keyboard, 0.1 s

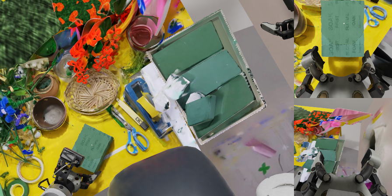R 355 898 416, -48 55 68, 81 -3 59, 121. L -217 1230 19, 28 74 61, 91 0 -42, 119. Camera 1281, 0 98 19, 100 0 0

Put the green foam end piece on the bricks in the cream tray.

L> x3
